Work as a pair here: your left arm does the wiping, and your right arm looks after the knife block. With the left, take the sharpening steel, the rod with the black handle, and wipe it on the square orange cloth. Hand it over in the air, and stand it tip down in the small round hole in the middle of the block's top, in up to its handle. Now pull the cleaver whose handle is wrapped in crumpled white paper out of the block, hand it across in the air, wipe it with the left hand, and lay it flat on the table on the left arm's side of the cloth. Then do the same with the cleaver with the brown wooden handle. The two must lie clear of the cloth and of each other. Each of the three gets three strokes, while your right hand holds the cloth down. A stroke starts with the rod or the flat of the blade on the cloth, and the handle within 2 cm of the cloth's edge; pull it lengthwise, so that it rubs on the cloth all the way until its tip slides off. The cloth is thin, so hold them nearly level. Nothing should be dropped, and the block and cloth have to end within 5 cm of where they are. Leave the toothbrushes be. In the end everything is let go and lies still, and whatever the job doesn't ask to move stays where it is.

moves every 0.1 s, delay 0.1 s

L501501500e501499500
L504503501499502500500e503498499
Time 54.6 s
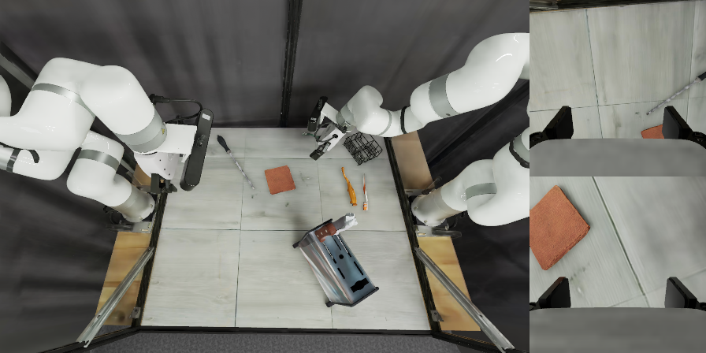C564 R552703375459591491461473412089e633577327 L447640319499600503509497600089e344587325

L508506502498504500500e506496497
L511509505498505501500e510494496
L514511506497506501500e513492495
L517514507496507501500e516491495
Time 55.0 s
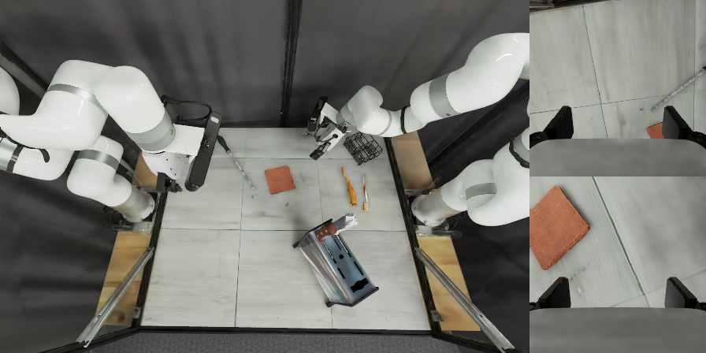C564 R552703375459591491461473412089e633577327 L452643321499600499518501598089e347585324

L519517510496508501500e518490495
L520521513496509500500e521490495
L521523516496509500500e523490495
L521526519496509500500e526489495
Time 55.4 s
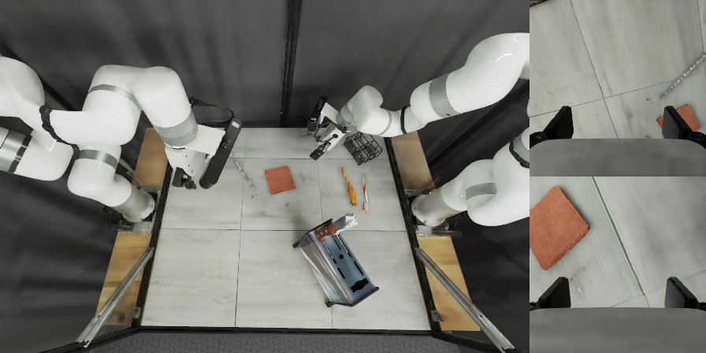C564 R552703375459591491461473412089e633577327 L461651326499600493533507594089e355581322

L521528522496510499500e528490497
L519531525496510499500e529491498
L518533528496510499500e531491500
L516535531496509498500e532493502
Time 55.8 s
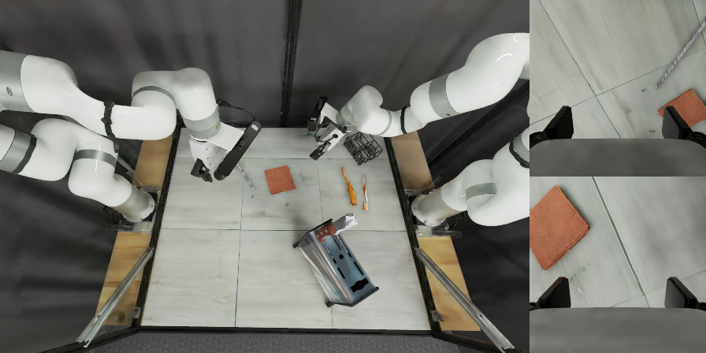C564 R552703375459591491461473412089e633577327 L471663336501599487550510586089e367577321

L512536534497509498500e532494503
L508537536498509498500e532496505
L506538537499508498500e532497507
L501539539500508498500e531499508
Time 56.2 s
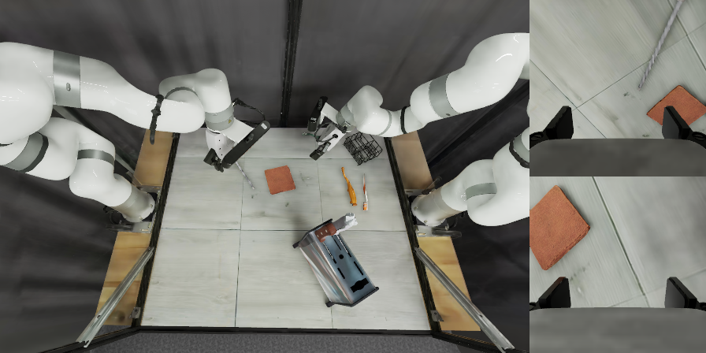C564 R552703375459591491461473412089e633577327 L476678351504599484564509576089e380575323

L497539539500508498500e530500509
L493538539501507498500e528501511
L490537538502506499500e526503512
L486536536502506500500e525504513
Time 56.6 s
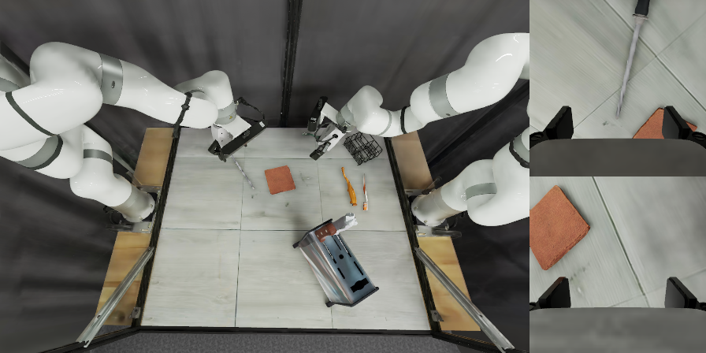C564 R552703375459591491461473412089e633577327 L475693368507599486574504567089e392575327

L484533534502506500500e522504513
L482530531502505500500e519505512
L482527527502505500500e517505512
L482524523502504501500e515505511
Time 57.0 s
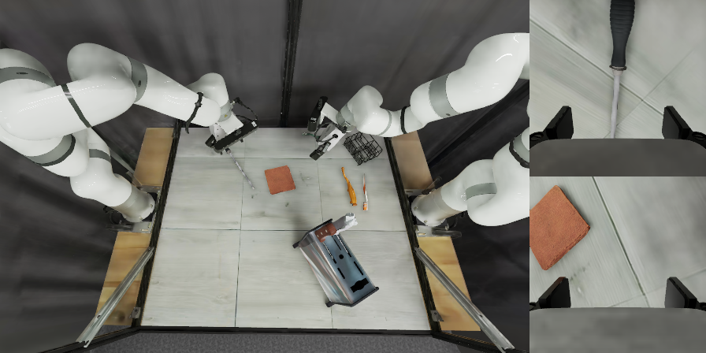C564 R552703375459591491461473412089e633577327 L468705382507599489581501559089e400577332

L484520520502503501500e512505510
L487516515501502501500e510504508
L490512510501501501500e507503506
L494507507e504502503
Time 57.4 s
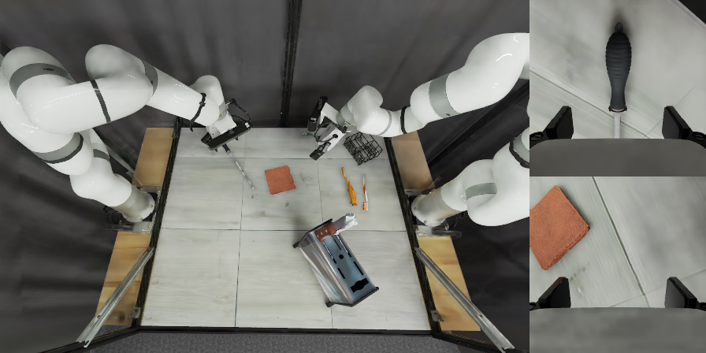C564 R552703375459591491461473412089e633577327 L463712388506599491583500556089e405578335

L497503502e501501501
hold
hold
hold
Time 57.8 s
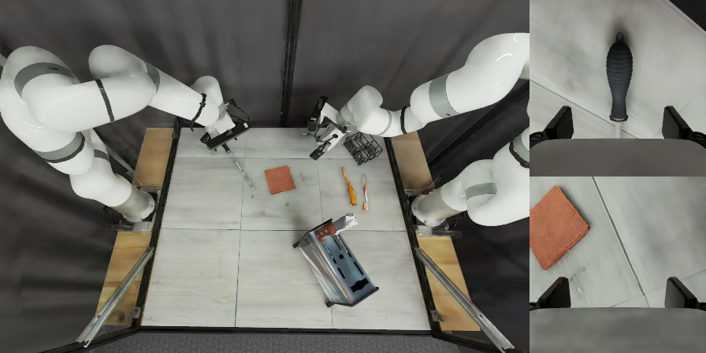C564 R552703375459591491461473412089e633577327 L462713389505599491583500556089e406579336

hold
L500502501500501500460
L500504501500501500460
L500508500500500500461
L500511500500500500480
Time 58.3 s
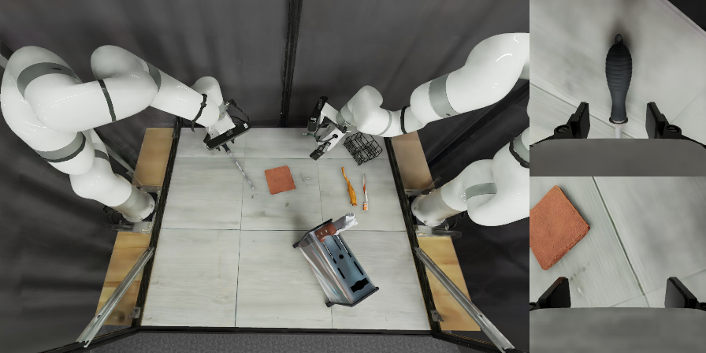C564 R552703375459591491461473412089e633577327 L463714389506599491583500555048e407579337

L499513499500500500492
L499512499
L499509499
L500506499
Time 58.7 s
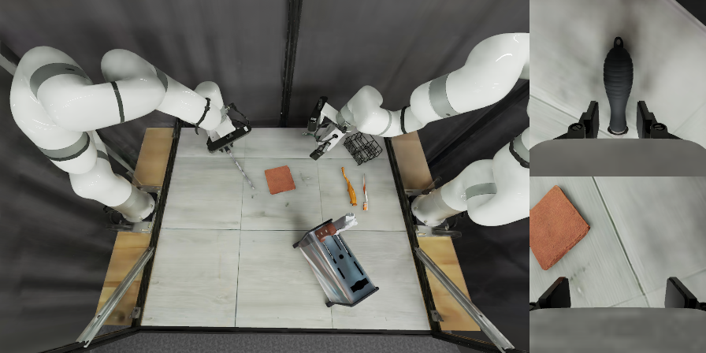C564 R552703375459591491461473412089e633577327 L462719389506599491583500555040e409581338

L500503500500501500460
L500501500500501500460
L500500500500500500473
L500500500500500500482
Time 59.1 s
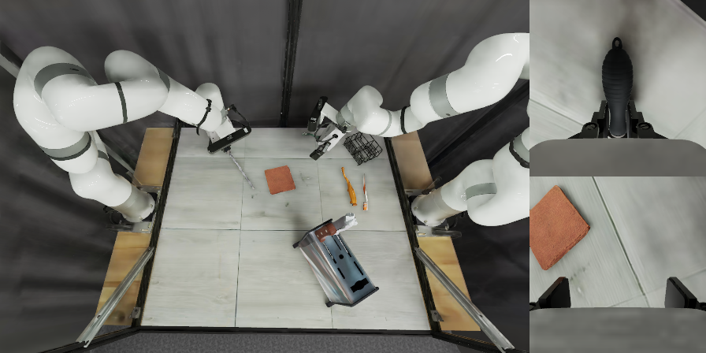C564 R552703375459591491461473412089e633577327 L462720389506599491584500555018e410581339

L501500500500500500482
L501500500500500500482
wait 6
R499500498501499501460 L500496500
R498500496501498502460 L500492500
R496500490502495503460 L501486498500497499490
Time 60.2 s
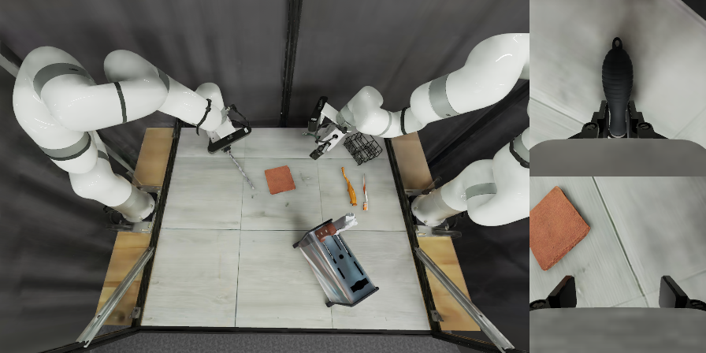C564 R552703374458590491463474411061e633577326 L462718389505599491584500554018e409580338

R495500487504493504460 L502483494500495499490
R494500482505491506460 L504482487500491500490
R492500479505489507464 L505481482500486500490
R492500478505489506480 L506483476501483500490
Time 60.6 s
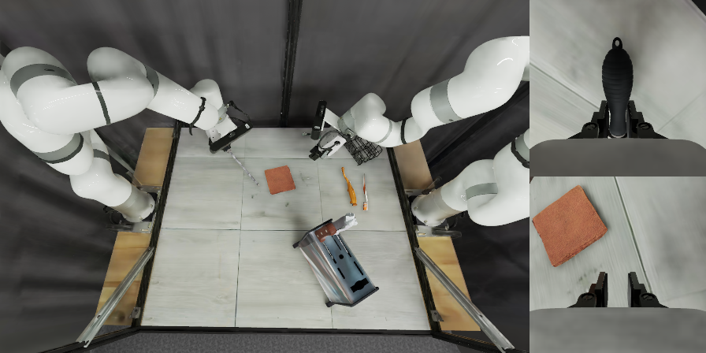C564 R549703368451587491478478405005e634577325 L464711384506599492574501567018e403578334

R492500480505490506500 L507486471501480500490
R492500480505490507500 L508489468500480499490
R492500480505490507500 L508490469500479499490
R492500479505490507500 L507493468500479500490
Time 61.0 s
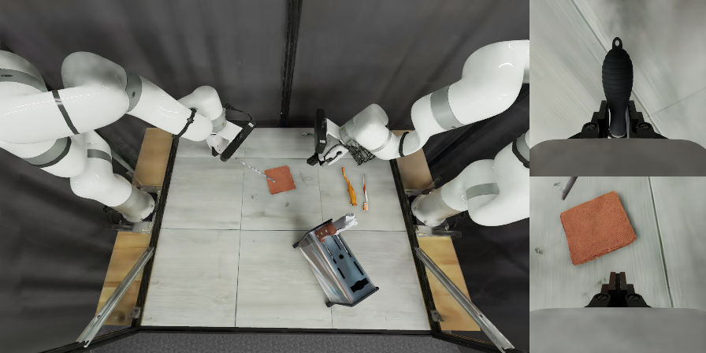C564 R546703360444582490495485401000e634577324 L467706372509600495546500589018e395575328

R492500480506489507500 L508496468500480500490
R492500480506489506500 L508500468500480500490
R492500480505490506500 L507503468500480500490
R494500482504491506500 L507505467500480501490
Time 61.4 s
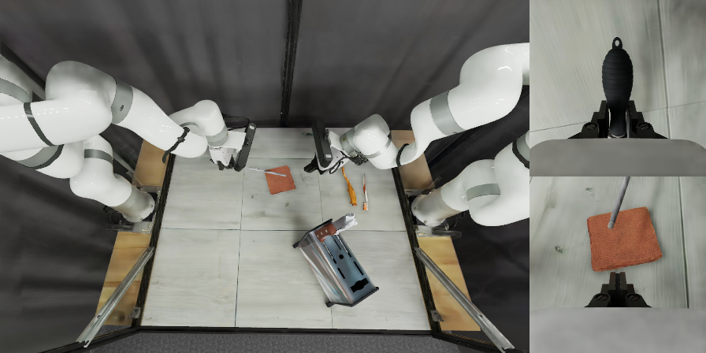C564 R542702351437577488512495401000e634577323 L470706358510600499513500599018e391575325

R495501485504493505500 L507506468500480501490
R497501490503495503500 L506506473501483500490
R498501492501496502500 L504505477501486500490
R499500497 L503503483500491500490
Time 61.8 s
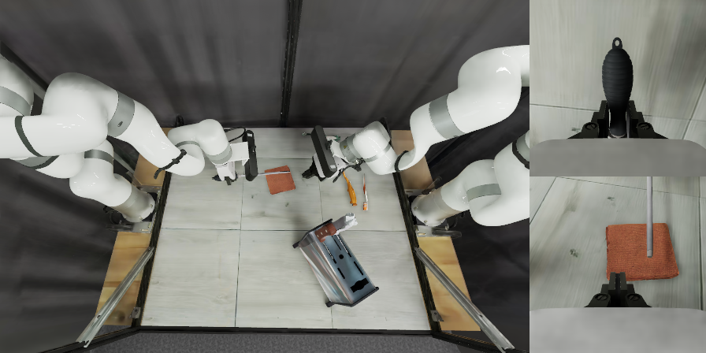C564 R540702347433573486521500402000e634577323 L473708347509600502483499599018e392575324

L503502489500495500490
L501501496
hold
hold
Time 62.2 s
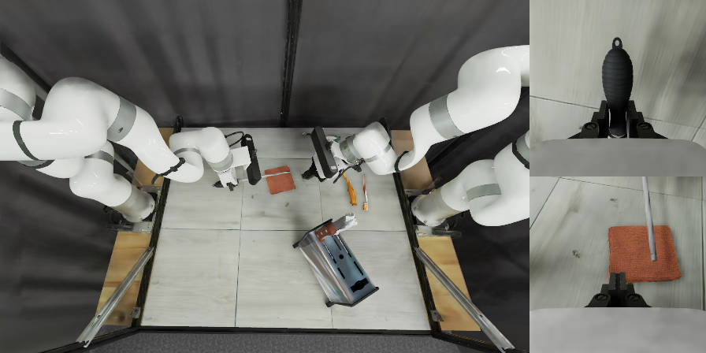C564 R540702347433573485521500402000e633577323 L473708344509600502479499598018e393575324

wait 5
R497503499 L506502501
R493506499 L512504502
R486512498 L524507505
R480516498 L534509507499501501490
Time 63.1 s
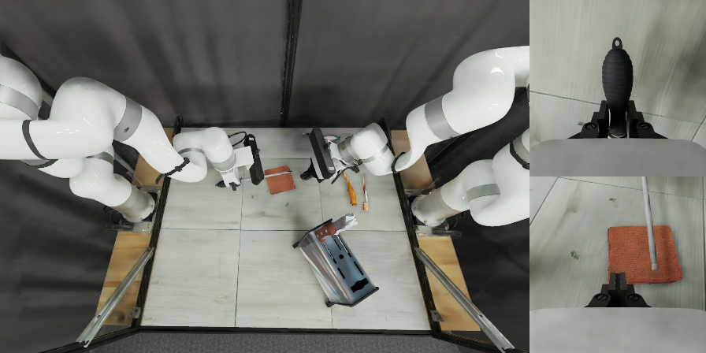C564 R537705346433573486521500402000e629578323 L478710345509600503479499598018e399576325

R478518497 L538511509
R477519497 L540511509
R481518497 L532511507500500501490
R486516498 L525511506
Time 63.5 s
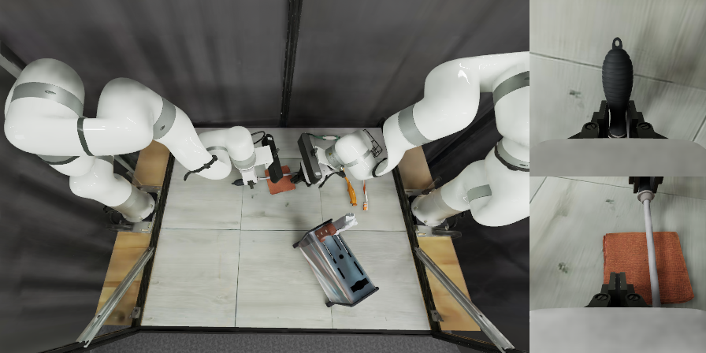C564 R529712345433573486521500402000e619583324 L493714348508600502480500598018e413580328

R492513499 L515510503500500502490
R497511499 L507509501
R500508500 L504506500
R500505501 L501505500
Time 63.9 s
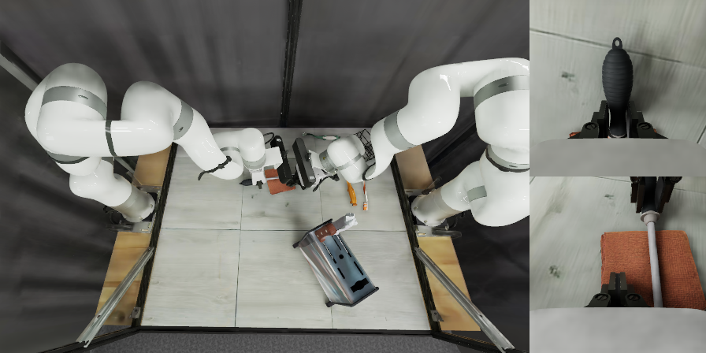C564 R526716345433573485521500402000e614586324 L498718349506600502480499598019e419583330

R501504500 L500503500
R502503500
R502503500
R502503500
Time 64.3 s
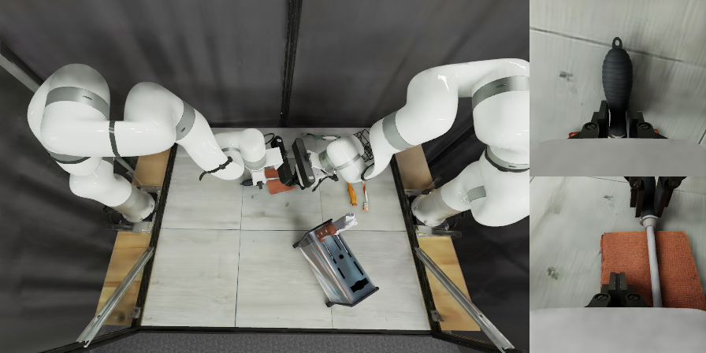C564 R526717345433573485521500402000e614586324 L498718349506600502480499598019e419583330

R502503500
R502503500
R502503500
R502503500
R502503500
R503503500
R503503500
R502503500
R502502500 L495500499
R503502500 L491500498
R503502500 L481500496
R502502500 L474500494
R502502500 L469500493
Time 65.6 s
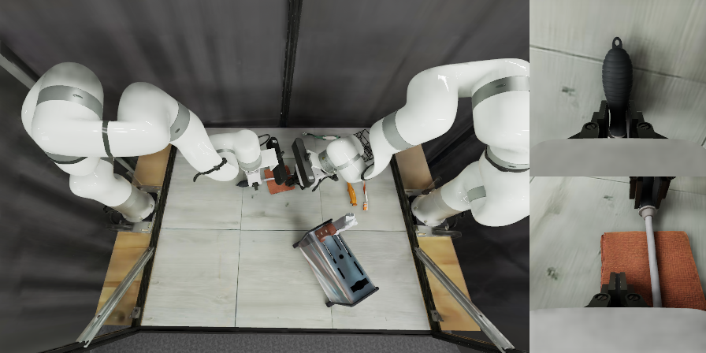C564 R526716345433573485521500402000e614586324 L491719348506600502480500598019e415581329

R503502500 L468500493
R503503500 L467500493
R502503500 L467500493500500501490
R502502500 L467500493
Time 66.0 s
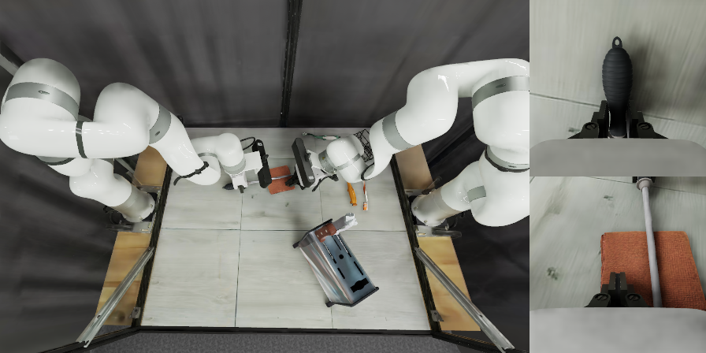C564 R526716345433573485521500402000e614586324 L477719345505600502480499598019e407578327

R503502500 L468499493
R503503500 L468499493499500501490
R502503500 L468500493
R502502500 L468500493
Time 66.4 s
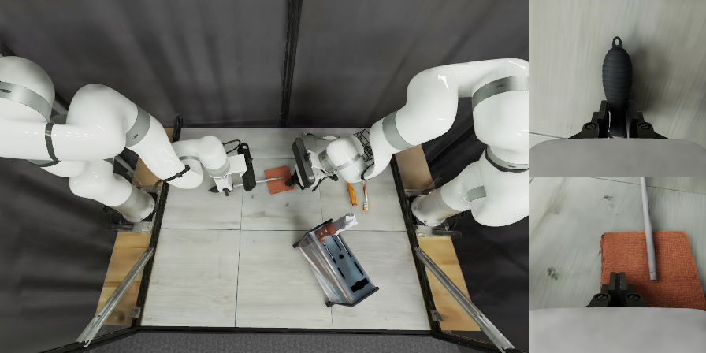C564 R526716345433573485521500402000e614586324 L464719342504600501480500598019e397576324

R503502500 L467500493
R503503500 L468499493500500501490
R502503500 L469499494
R502502500 L476496495
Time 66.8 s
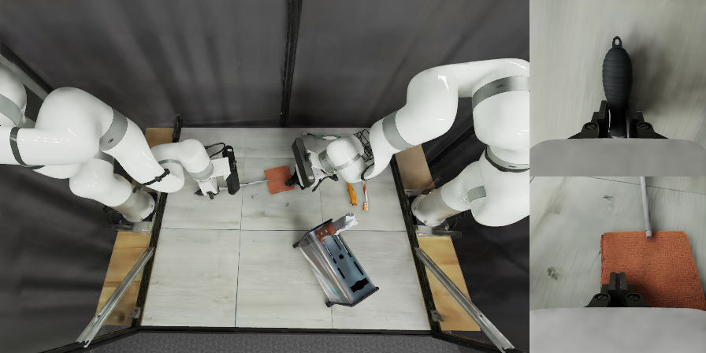C564 R526716345433573485521500402000e614586324 L451718339503600501480500598019e387575322

R503502500 L482493496
R503503500 L506490502
R502503500 L526490507500500500490
R502502500 L549493511
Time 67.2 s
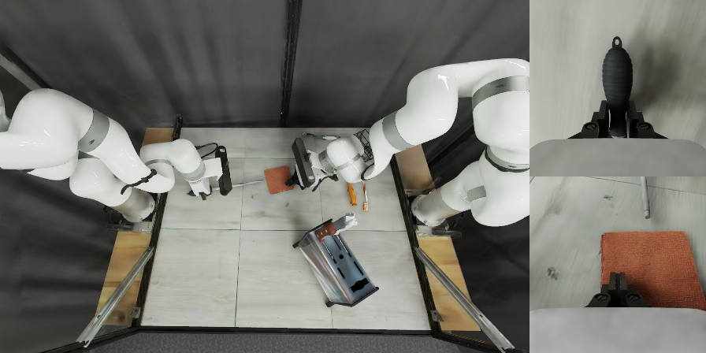C564 R526716345433573485521500402000e614586324 L451715339502600500480500598018e385575321

R502502500 L563497514
R502503500 L569499515500500501490
R503503500 L571499516
R503502500 L568499515
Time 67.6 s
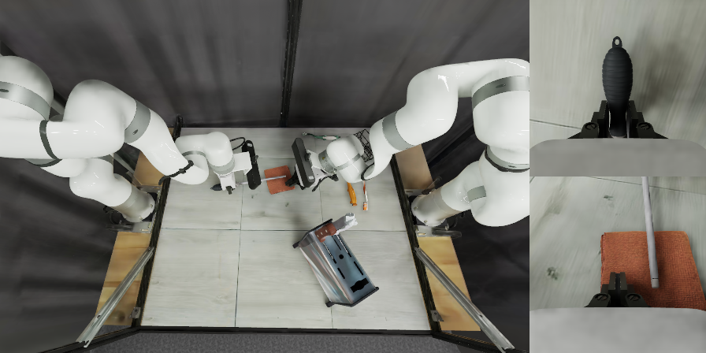C564 R526717345433573485521500402000e614586324 L477715345500600500481500598018e404577326

R502502500 L563500514
R502502500 L544503510
R502502500 L529506507
R502503500 L514508504
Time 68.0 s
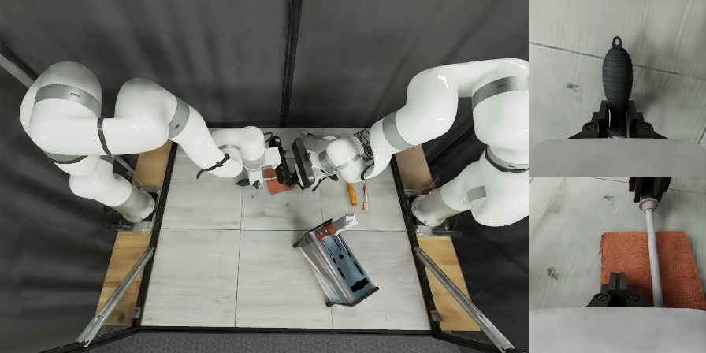C564 R526716345433573485521500402000e614586324 L496717349501600500480500598018e417582330

R503503500 L506507502
R503502500 L496503500
R502502500 L490501498
R502502500 L479500496
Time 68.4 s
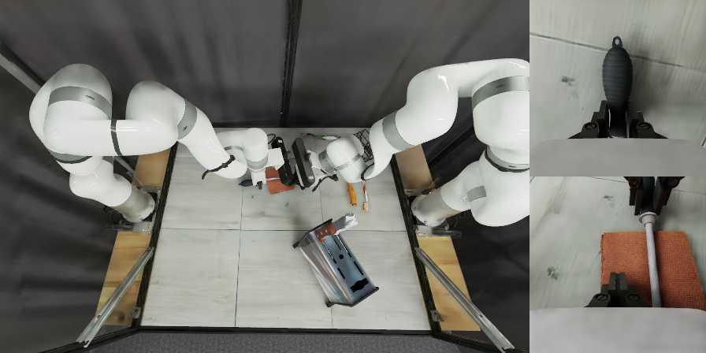C564 R526716345433573485521500402000e614586324 L495719349501600500480500598018e419583330

R502502500 L472500494
R502503500 L468500493
R503503500 L468500493
R503502500 L467500493
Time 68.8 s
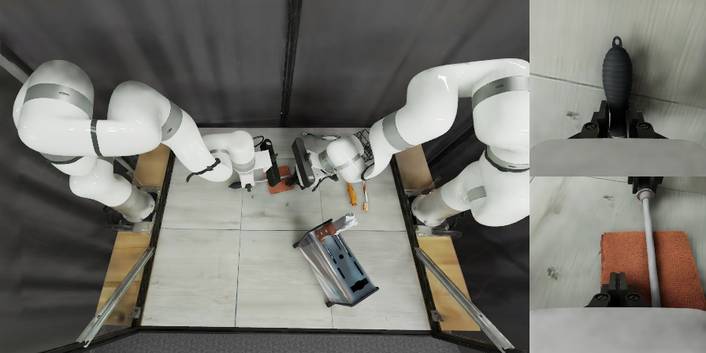C564 R526717345433573485521500402000e614586324 L483719346501600500480500598018e412580328

R502502500 L467500493
R502502500 L467499493500500501490
R502502500 L467499493
R502503500 L468500493
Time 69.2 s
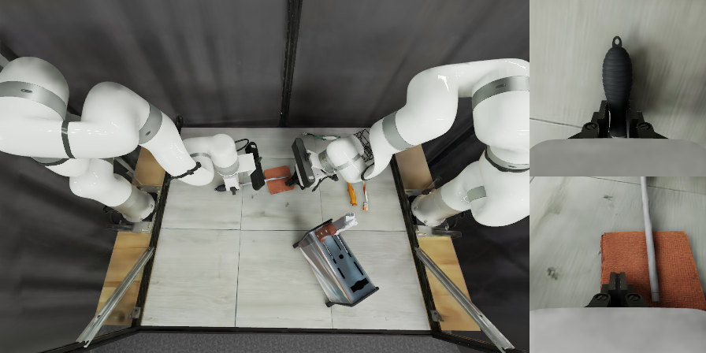C564 R526716345433573485521500402000e614586324 L470718343501600500480500598018e403577326

R503503500 L468500493500500501490
R503502500 L468500493
R502502500 L468500493
R502502500 L468499493500500501490
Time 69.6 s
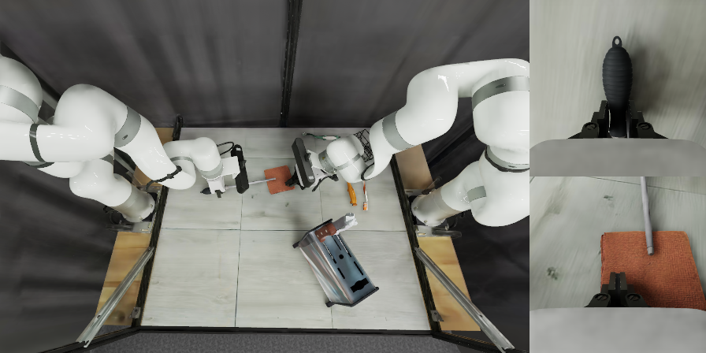C564 R526716345433573485521500402000e614586324 L456719340500600500480500598018e392575323

R502503500 L469498493
R502503500 L479495496
R503502500 L487492498
R503502500 L512491503
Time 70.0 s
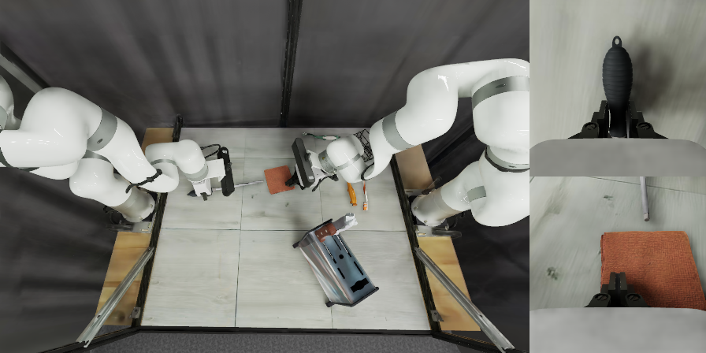C564 R526717345433573485521500402000e614586324 L446717338498600500480500598018e385575322

R502502500 L532491507500500500490
R502502500 L553494512
R502502500 L566497515
R502502500 L570499515500499500490
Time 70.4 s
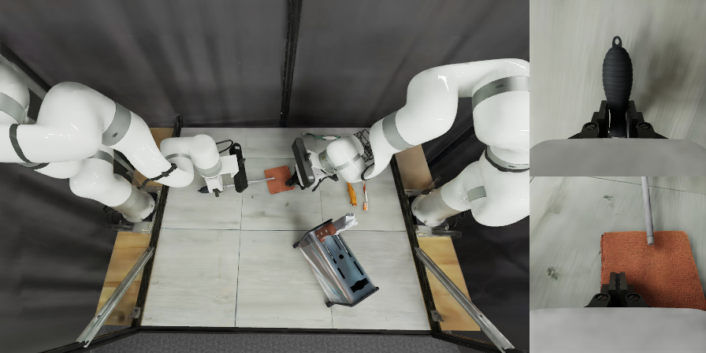C564 R526717345433573485521500402000e614586324 L465715342497600500480500598018e396576324

R502503500 L571499515
R502502500 L565499515500500500490
R502502500 L559500514
R502502500 L541504509
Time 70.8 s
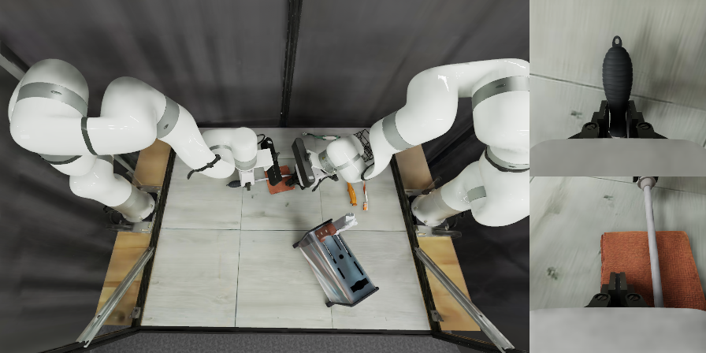C564 R526717345433573485521500402000e614586324 L491715348496600500480500598018e414581329

R502502500 L525508506
R502502500 L510508503
R502502500 L504506502
R502502500 L495503499
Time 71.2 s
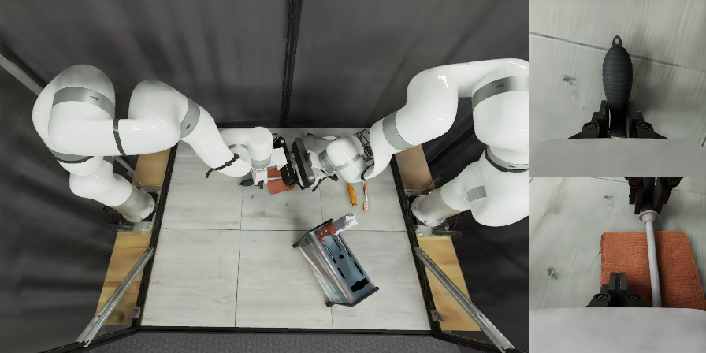C564 R526717345433573485521500402000e614586324 L497718349496600500480500598018e421584331

R502502500 L487501497
R502502500 L477500495
R502502500 L471499494
R502502500 L468499494
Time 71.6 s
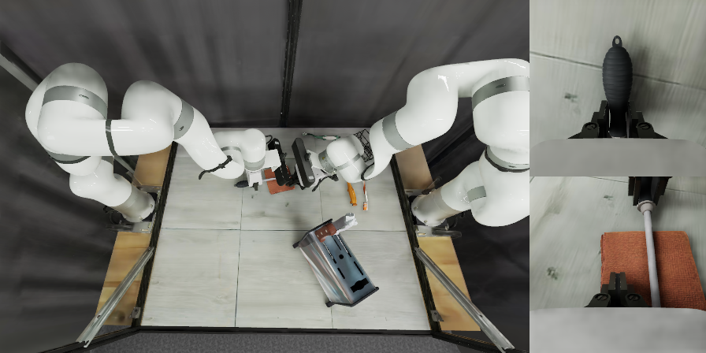C564 R526717345433573485521500402000e614586324 L489718347497600500480500598018e417582330

R502502500 L467500493
R502502500 L467500493
R502502500 L467500493
R502502500 L467500493500500501490
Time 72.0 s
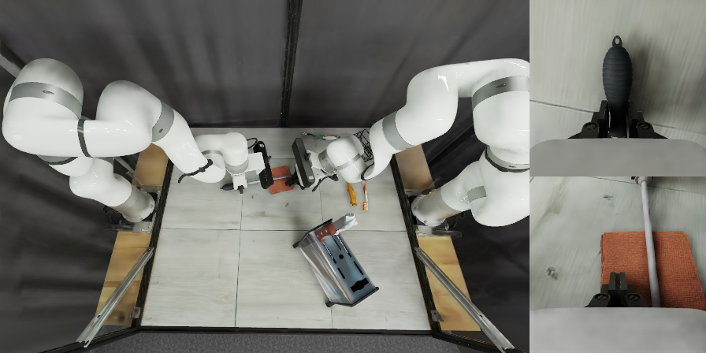C564 R526717345433573485521500402000e614586324 L475718344497600500480500598018e408578327

R502502500 L467500493
R502502500 L468500494
R502502500 L468499494499500501490
R502502500 L467499493
